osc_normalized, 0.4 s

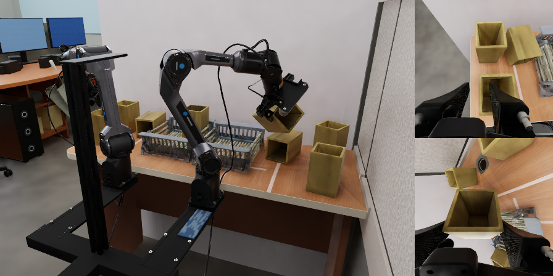R 249 -305 234, 68 -6 -73, -65 43 -63, 91. L 266 459 167, 47 -3 -88, -7 -100 0, 39. Camera -770 -462 515, 87 35 -36, 37 -93 0

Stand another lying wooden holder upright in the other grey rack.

[0.111, 0.111, 0.056, -0.309, 0.019, 0.340, 0.01, 0.000, 0.000, 0.000, 0.000, 0.000, 0.000, 0.23]
